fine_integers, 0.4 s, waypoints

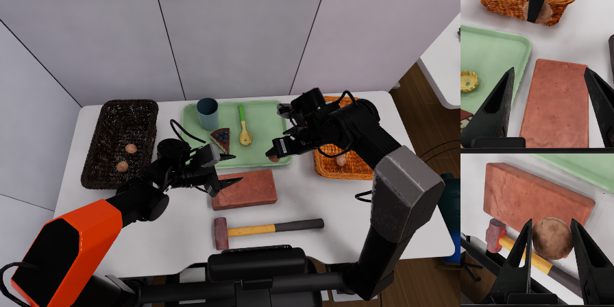R 321 -108 157, 13 53 -84, 31 -82 -48, 32. L 284 5 168, 22 -93 -30, -97 -23 0, 59. Camera 50 29 766, 42 -3 -91, -7 -100 0
32148,-10795,15676,-25628,-3548,-2841,3160,28406,479,16792,16246,-12888,11894,5934

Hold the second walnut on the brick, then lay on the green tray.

30756,-6968,15790,-25232,-2677,-2437,0,28409,479,16792,16266,-12889,11897,5966
